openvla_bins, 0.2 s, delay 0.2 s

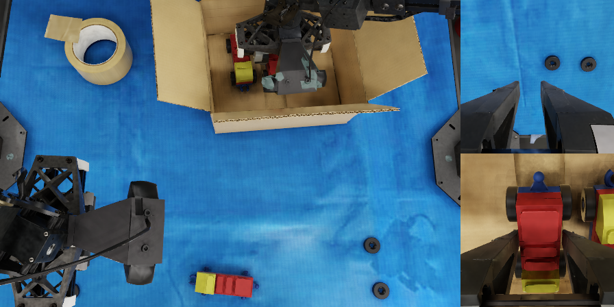R 83 -174 687, -2 21 98, -100 7 -4, 31. L -182 96 457, -3 22 98, -1 98 -22, 11. Camera 681, 2 -21 -98

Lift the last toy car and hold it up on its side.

128 128 128 128 128 128 101 128 128 128 128 128 128 63
